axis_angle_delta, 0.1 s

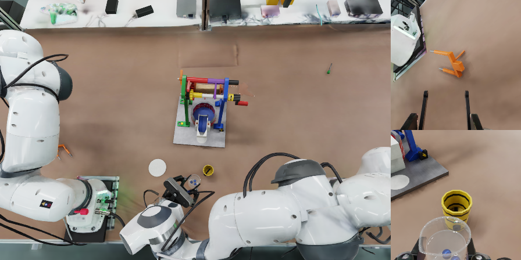R 50 57 76, 55 -54 -63, -69 -72 2, 44. L 364 755 120, -67 -41 -62, 20 71 -68, 56. Camera -10 28 930, 33 2 -94, 0 -100 -3

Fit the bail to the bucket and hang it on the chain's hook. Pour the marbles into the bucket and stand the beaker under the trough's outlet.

right position: 0.0 -1.3 1.3; rotation: 0.74 0.66 -0.14 10.8; gripper: 0.4
left position: -0.1 -2.1 2.3; rotation: -0.54 -0.29 -0.79 14.5; gripper: 1.6
